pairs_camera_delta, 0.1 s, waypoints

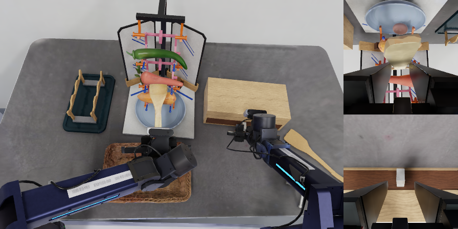R 271 58 891, 2 -16 99, -100 -9 0, 39. L -40 58 729, -7 -47 88, -100 1 -8, 23. Camera 860, 4 -48 -88

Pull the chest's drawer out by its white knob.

R: position x=-1 y=-2 z=+18 rotation rx=+0.1 ry=+0.2 rz=+0.1 grip=+1 | L: position x=+0 y=+26 z=-14 rotation rx=+0.2 ry=+0.1 rz=-0.2 grip=-23
